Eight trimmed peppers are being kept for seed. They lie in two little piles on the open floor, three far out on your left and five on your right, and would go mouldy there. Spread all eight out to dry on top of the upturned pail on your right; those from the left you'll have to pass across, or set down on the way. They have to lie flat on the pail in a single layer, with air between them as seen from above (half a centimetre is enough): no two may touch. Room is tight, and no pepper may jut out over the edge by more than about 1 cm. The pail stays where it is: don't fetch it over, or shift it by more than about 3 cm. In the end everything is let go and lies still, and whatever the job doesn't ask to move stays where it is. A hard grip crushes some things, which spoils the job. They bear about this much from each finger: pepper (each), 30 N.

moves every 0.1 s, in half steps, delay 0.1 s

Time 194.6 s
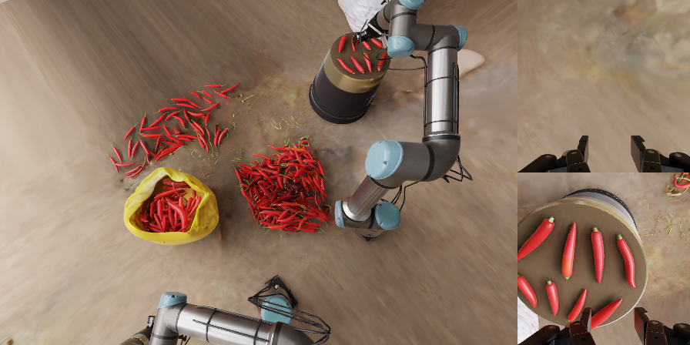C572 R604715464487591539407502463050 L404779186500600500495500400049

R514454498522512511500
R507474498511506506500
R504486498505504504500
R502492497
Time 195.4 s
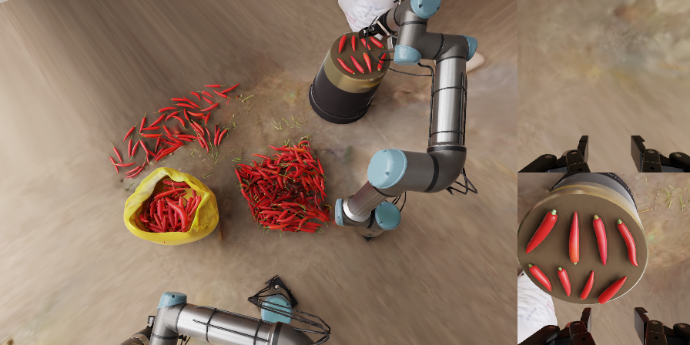C572 R606707463484585550404500471050 L404779186500600500495500400049

hold
hold
hold
hold
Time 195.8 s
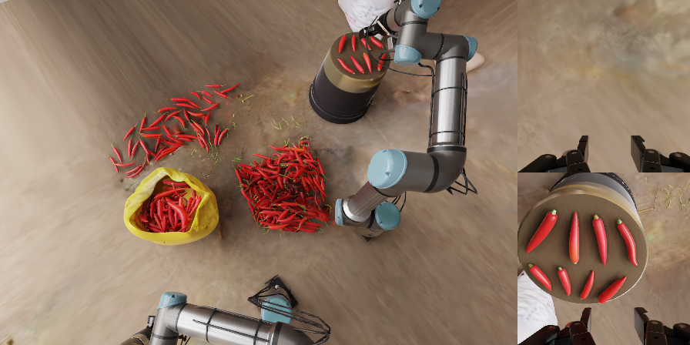C572 R606707463484585550404500471050 L404779186500600500495500400049

hold
hold
hold
hold
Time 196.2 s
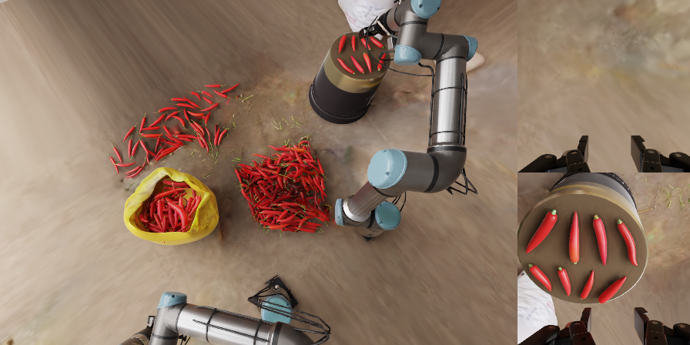C572 R606707463484585550404500471050 L404779186500600500495500400049

hold
hold
hold
hold
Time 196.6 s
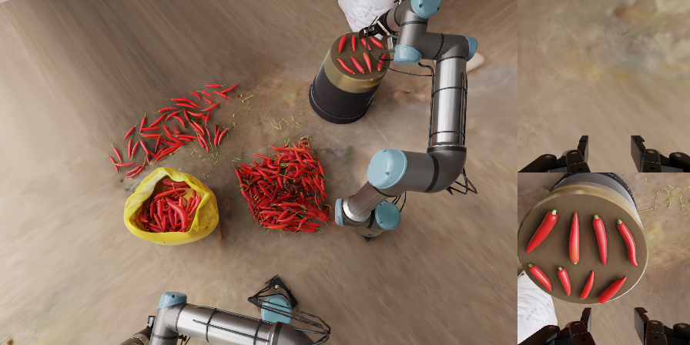C572 R606707463484585550404500471050 L404779186500600500495500400049

done
